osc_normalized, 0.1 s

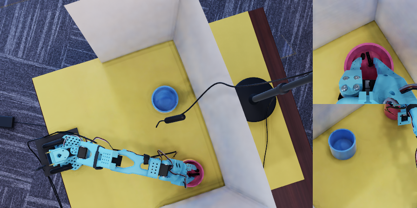R 316 -167 45, 50 -29 -82, -49 -87 1, 21. Camera 247 -32 1494, 2 6 -100, 95 -30 0

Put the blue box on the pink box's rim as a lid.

[-0.001, 0.001, 0.082, -0.039, -0.066, 0.003, 0.66]
